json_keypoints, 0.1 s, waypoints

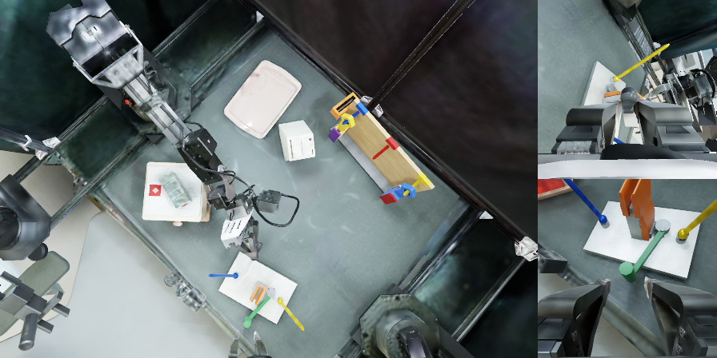R -271 -174 66, 48 53 -70, 58 -79 -20, 37. L -101 -43 150, -27 -85 -46, -53 -27 81, 12. Camera -29 -15 885, 11 10 -99, 69 -72 0
{"right": {"points": [-329.1, -237.6, 150.4, -287.5, -152.1, 72.0, -254.7, -196.9, 60.9]}, "left": {"points": [-68.0, 59.0, 204.5, -108.9, -46.8, 162.5, -92.1, -38.3, 136.8]}}

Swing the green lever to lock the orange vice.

{"right": {"points": [-329.2, -236.9, 152.2, -287.5, -151.5, 73.8, -255.2, -195.8, 62.7]}, "left": {"points": [-78.0, 49.1, 194.7, -126.7, -58.8, 172.9, -120.6, -56.0, 154.1]}}
